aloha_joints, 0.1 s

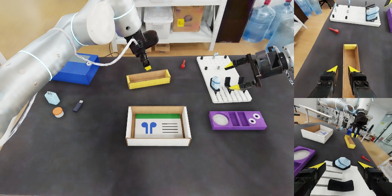R joints -46 -60 60 86 -45 36 -85, 727 -293 86, 14 83 -54, 94 5 33, 82. L joints 14 -78 -51 43 78 8 54, 827 33 73, 7 -33 -94, -98 -20 0, 26. Camera 173 35 595, 67 0 -75, -1 -100 -1
[0.242, -1.363, -0.893, 0.754, 1.354, 0.138, 0.947, 0.31, -0.795, -1.040, 1.040, 1.496, -0.787, 0.624, -1.489, 0.96]

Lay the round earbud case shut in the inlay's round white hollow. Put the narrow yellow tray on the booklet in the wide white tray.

[0.249, -1.368, -0.889, 0.757, 1.357, 0.150, 0.948, 0.31, -0.788, -1.050, 1.031, 1.497, -0.796, 0.638, -1.484, 0.90]
